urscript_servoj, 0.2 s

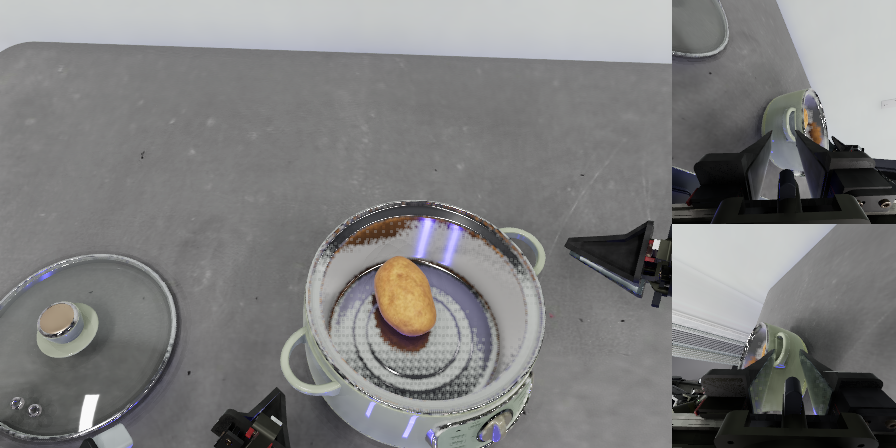R joints -20 104 65 -30 -70 -9, 394 -278 134, 44 83 -34, 29 -49 -82, 35. L joints -74 75 36 -5 -50 -103, 205 33 139, 84 -26 -47, 31 -50 81, 35. Camera 75 -35 606, 58 3 -81, 5 -100 0
servoj([-0.3557, 1.8235, 1.1372, -0.5210, -1.2164, -0.1636]) # right
rq_move(154) # right
servoj([-1.2945, 1.3083, 0.6289, -0.0892, -0.8766, -1.8054]) # left
rq_move(154) # left

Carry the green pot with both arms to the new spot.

servoj([-0.3009, 1.8238, 1.0892, -0.3445, -1.1958, -0.0283]) # right
rq_move(155) # right
servoj([-1.2286, 1.3714, 0.6305, 0.0213, -0.8294, -1.7381]) # left
rq_move(156) # left
